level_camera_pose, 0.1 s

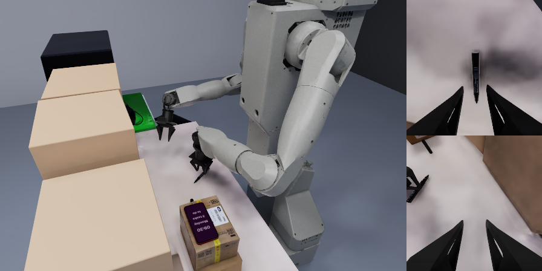R -206 787 1118, -12 79 -61, -98 -1 18, 44. L -9 865 954, 0 100 0, 82 0 -58, 44. Camera 900, 0 56 83, 100 0 0
R448697530488579439402499518044 L498716488500600500582500442044

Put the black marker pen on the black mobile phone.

R449697530488579439402499518044 L499720489501600500581499442045
